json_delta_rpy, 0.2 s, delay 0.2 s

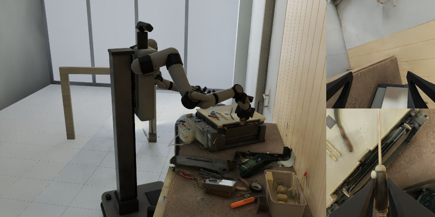R 574 -242 199, 30 47 -83, 70 -70 -14, 20. L 674 266 138, 91 -5 -42, 35 -45 82, 88. Base. Camera -483 -1721 906, 33 88 -34, 94 -35 0

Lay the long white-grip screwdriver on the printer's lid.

{"right": {"position": {"x": 22.4, "y": 45.9, "z": 4.2}, "rotation": {"roll": -1.1, "pitch": 0.5, "yaw": 6.7}, "grip": 0.00}}
